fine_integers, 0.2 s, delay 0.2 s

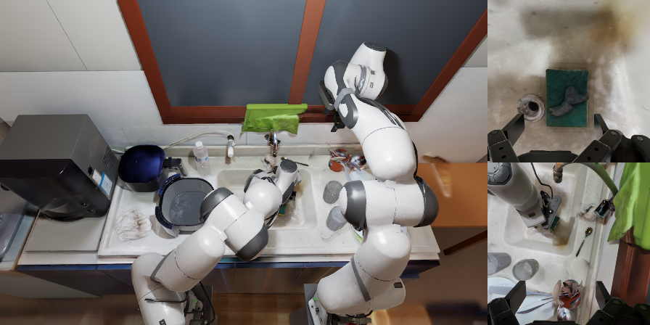R 626 -310 399, -3 16 -99, 99 17 0, 88. L 482 -138 -14, 6 0 -100, -26 -96 -1, 88. Camera -124 42 1277, 54 0 -84, -1 -100 0
62560,-31037,39942,-19396,-23030,-1649,8828,48211,-13808,-1436,-31078,4152,-932,8840

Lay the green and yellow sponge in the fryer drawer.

62535,-31032,39916,-19387,-23030,-1651,8811,48541,-14122,-1654,-31178,4316,-994,8835
